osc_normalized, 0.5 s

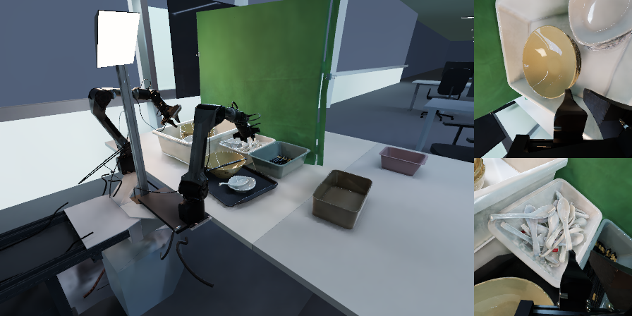R 506 -120 152, 66 24 -71, 60 -74 30, 32. L 314 295 199, 59 0 -81, -80 -13 -58, 25. Camera -410 -908 572, 66 63 -40, 70 -72 1

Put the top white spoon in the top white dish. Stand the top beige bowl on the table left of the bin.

[0.106, 0.061, -0.008, -0.022, -0.014, 0.064, 0.37, 0.033, -0.007, -0.002, 0.069, 0.034, -0.105, 0.51]
